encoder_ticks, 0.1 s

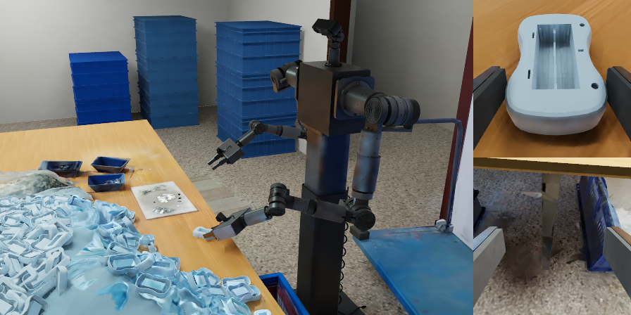R joints 73 -78 -77 -119 21 47 -10, 398 -405 35, 83 -1 -55, 3 -100 6, 54. L joints -97 -86 107 -99 -38 54 37, 600 214 21, 58 -64 -50, -74 -67 0, 51. Camera 1038 1672 867, -33 -88 -34, -94 35 0
2876,1163,1171,698,2290,2583,1929,54,943,1066,3266,918,1617,2658,2463,51

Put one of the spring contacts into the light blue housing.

2930,1140,1176,698,2275,2672,1919,46,933,1073,3274,926,1592,2662,2480,36
